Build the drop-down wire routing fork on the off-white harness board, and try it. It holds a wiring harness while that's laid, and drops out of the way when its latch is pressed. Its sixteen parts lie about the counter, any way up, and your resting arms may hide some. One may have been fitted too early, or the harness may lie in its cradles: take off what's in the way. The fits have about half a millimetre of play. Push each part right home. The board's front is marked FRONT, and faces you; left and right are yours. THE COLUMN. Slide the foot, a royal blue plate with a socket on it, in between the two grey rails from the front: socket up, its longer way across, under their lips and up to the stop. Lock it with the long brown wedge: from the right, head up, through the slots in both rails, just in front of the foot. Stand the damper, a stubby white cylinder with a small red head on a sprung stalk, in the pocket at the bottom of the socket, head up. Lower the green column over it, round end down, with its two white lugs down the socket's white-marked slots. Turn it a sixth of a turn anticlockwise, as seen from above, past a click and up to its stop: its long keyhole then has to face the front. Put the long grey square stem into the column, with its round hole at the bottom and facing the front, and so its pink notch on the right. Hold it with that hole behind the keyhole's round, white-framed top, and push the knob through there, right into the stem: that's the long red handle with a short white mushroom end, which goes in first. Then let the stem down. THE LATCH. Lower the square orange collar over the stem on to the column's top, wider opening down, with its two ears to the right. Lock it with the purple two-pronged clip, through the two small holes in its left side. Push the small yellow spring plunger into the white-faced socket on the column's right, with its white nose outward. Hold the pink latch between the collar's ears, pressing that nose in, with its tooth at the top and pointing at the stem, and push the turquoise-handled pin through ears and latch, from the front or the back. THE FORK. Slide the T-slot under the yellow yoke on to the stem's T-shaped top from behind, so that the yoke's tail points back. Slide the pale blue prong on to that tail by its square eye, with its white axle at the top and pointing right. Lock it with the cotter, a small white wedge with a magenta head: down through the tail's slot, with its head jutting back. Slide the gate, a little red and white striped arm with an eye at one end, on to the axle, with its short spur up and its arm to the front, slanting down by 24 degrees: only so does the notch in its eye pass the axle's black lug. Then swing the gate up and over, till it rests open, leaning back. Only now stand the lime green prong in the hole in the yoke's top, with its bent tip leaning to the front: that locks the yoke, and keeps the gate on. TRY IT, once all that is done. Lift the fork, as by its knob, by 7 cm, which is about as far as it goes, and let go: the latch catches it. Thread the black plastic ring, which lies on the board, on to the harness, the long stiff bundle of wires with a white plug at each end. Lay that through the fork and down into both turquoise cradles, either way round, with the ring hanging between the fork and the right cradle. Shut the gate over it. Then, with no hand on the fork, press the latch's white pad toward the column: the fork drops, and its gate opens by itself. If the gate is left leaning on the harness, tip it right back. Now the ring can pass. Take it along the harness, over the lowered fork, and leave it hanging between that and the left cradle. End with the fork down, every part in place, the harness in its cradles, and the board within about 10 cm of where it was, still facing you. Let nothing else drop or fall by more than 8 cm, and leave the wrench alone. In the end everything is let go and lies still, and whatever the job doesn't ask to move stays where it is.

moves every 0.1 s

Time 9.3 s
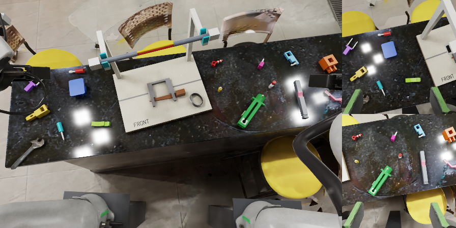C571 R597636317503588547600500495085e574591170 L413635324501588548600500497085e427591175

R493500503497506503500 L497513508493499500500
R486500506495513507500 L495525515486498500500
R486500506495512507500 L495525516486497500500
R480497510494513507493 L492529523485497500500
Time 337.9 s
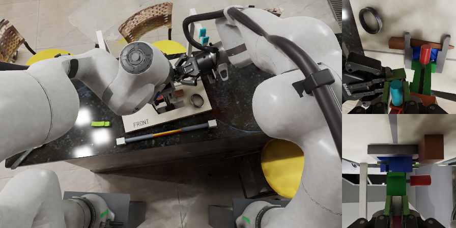C571 R497705355411540476526499403012e563593288 L499691346519593531407527475016e429567251

L499499502
L499499502
L499499502
L499499502
L499499502
L499499502
L499499502
L499499502
L499499502
R500501500500500500514 L499499502500501500514
R500501500500500500513 L499500502500501500514
R500501500500500500513 L499500502500500500514
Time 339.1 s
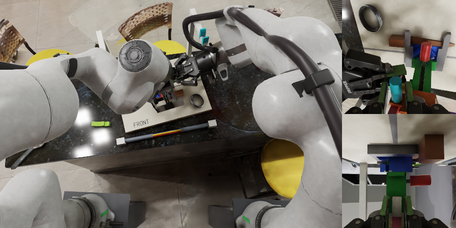C571 R497705355411540476526499403023e563593288 L498690348519593532407527476026e429567251

R500501500500500500505 L500501498500500500506
L502504493
R502501501 L502504493
R502501501 L502504493
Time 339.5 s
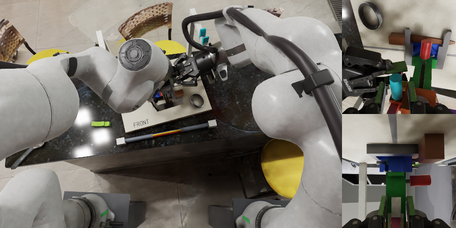C571 R496705355412540476526499404025e563593288 L498690348518593532407527476029e430567251

R502501501 L501503494
R502501501 L501502494
R502501501 L501500496
L501499497
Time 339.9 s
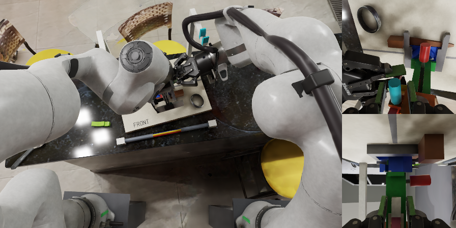C571 R497705355412540476526499403025e563593288 L498691347518593531407526476029e430567251

L501498499
L500498499
R512495503 L497486496
R524489506 L494474492
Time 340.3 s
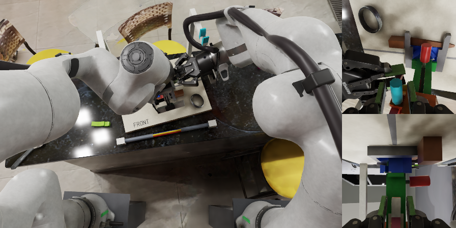C571 R498706355412540476526499403025e563593288 L499690346518593532407527476029e428567251

R536483509501499500500 L488468485499498500500
R542477510503499501500 L480466478496497500500
R533477509503499501500 L480473480496497499500
R533481507509495499500 L477485477493491499500
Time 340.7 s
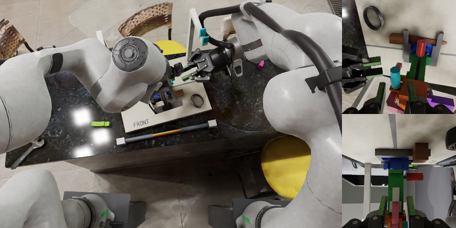C571 R510703358412542477526502404025e568591288 L496682343518593532408527473029e418566246

R534487506515491496500 L474496474490485499500
R539491506519489494500 L471505471488481499500
R542494507522488493500 L470510469487479499500
R530495507516492495500 L477508476490484500500
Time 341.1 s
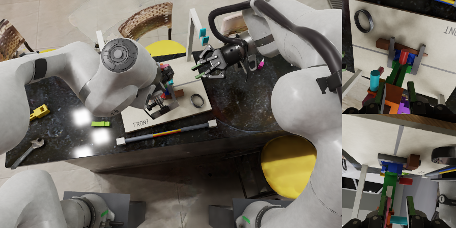C571 R523702359417550476537517409025e570589286 L489683336515596525415526454029e411567243

R531498508517493495505 L476511475490484500506
R534502508519492494505 L475513474489482500506
R527502506516493494500 L479511478490485500505
R531501506517493494500 L474512477490483500500
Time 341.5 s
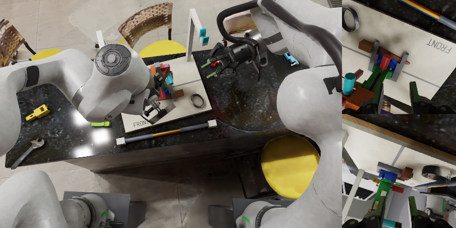C571 R533704362421558478545529416030e572588285 L482687331512597520424522439035e408567240

R535501505519492493500 L470512476489481500500
R528500504515494494500 L475509480491485500500
R532499503517494494505 L470508480491484500505
R536500503519493493505 L465508479490481500505
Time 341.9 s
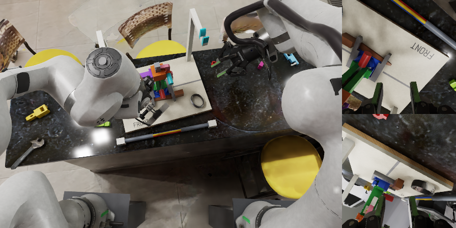C571 R543706364427566482553539425033e573587284 L474691326509599514435517426038e406568238

R528499501516495494500 L471505482491485500500
R530498501516494494500 L468504483491484500500
R533498501517493493500 L464503484491482500500
R529498501515494494500 L467503486492484500500
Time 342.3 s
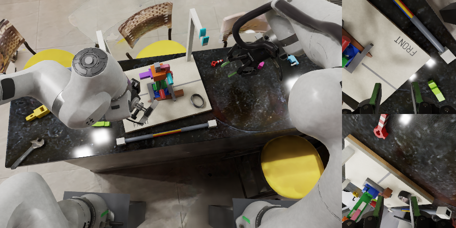C571 R553707365432572488561547436035e575585282 L464694323506599509449511415040e403569234

R531498502516494494505 L463502487492484500506
R532498502517494493505 L459502487492483500506
R531498502516494493500 L460501488492484500505
R531497501516494493500 L457500489493484499500
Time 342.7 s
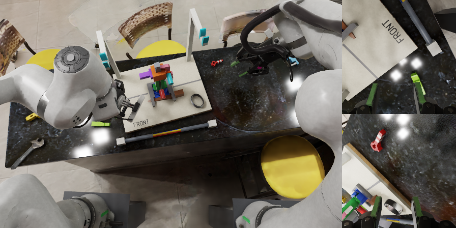C571 R563709367437578496568552448040e577583280 L452695321504600504464506407046e400570229

R532496501516494493500 L455499491494484499500
R533497502516494492500 L452499491494484500500
R523495500512496494500 L464498492495488500500
R523495500512496494500 L464498493495489500505
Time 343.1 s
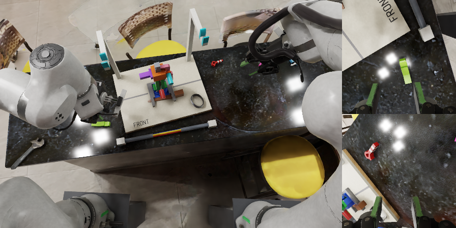C571 R572710368442581503574554459040e578582278 L440695320504600501478502402047e398571224

R525496501513495494500 L462498494495488501505
R529496502515494493500 L455499495495486501500
R523495501512496495500 L464498496496490501500
R524495502513496494506 L462497498496489501500
